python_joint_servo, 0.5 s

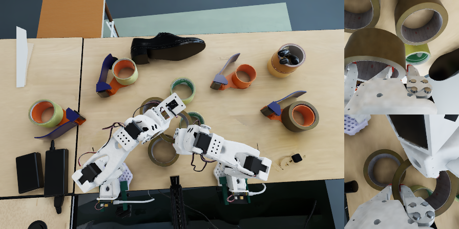R joints -69 -24 5 83 -69, 92 -9 119, 16 32 -93, 98 -13 13, 8. L joints 47 -22 11 62 84, 162 17 129, 40 -46 -80, 83 55 10, 22. Camera 6 14 696, 26 -3 -96, -5 -100 2
right.servo_j([-1.212, -0.418, 0.090, 1.450, -1.206])
right.gripper.move(0.008)
left.servo_j([0.818, -0.387, 0.197, 1.089, 1.461])
left.gripper.move(0.022)

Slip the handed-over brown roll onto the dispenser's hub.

right.servo_j([-1.215, -0.417, 0.088, 1.452, -1.208])
right.gripper.move(0.000)
left.servo_j([0.798, -0.392, 0.200, 1.085, 1.467])
left.gripper.move(0.000)
